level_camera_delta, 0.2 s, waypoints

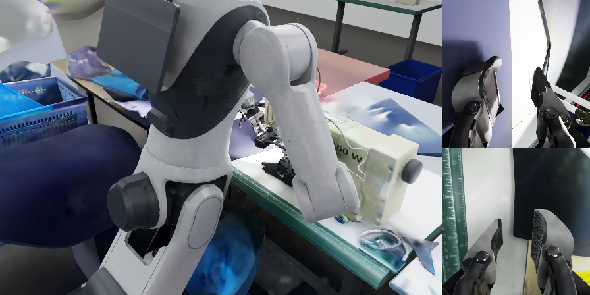R 203 740 1075, -13 86 49, 72 -26 65, 28. L 188 764 1321, 55 72 -42, 37 -66 -65, 27. Camera 796, 0 52 86, 100 0 0

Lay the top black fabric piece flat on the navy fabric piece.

R500500500 L506496511501498501502
